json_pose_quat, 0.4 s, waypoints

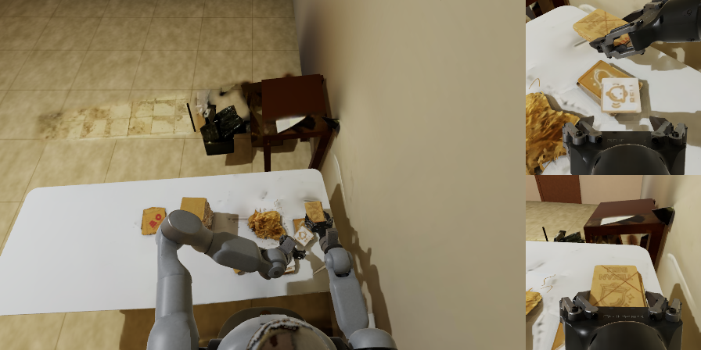R 530 -225 78, 85 10 -52, 12 -99 0, 83. L 400 -137 41, 44 -42 -79, -69 -72 0, 86. Camera 75 38 1274, 48 -2 -88, -2 -100 1
{"right": {"position": [0.530, -0.225, 0.078], "rotation": [0.028, -0.871, -0.051, -0.489], "gripper": 0.083}, "left": {"position": [0.400, -0.137, 0.041], "rotation": [0.121, 0.879, -0.351, 0.299], "gripper": 0.086}}

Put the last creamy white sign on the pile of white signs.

{"right": {"rotation": [0.028, -0.871, -0.051, -0.488], "gripper": 0.042}, "left": {"position": [0.409, -0.144, 0.036], "rotation": [0.120, 0.878, -0.351, 0.302]}}
